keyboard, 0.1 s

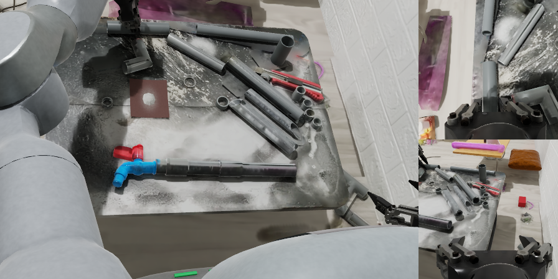R 512 737 360, -29 60 75, 94 2 35, 97. L 26 822 731, 27 94 21, 16 18 -97, 28. Camera 841, 19 85 49, 98 -22 0

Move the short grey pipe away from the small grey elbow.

L> a1 z14
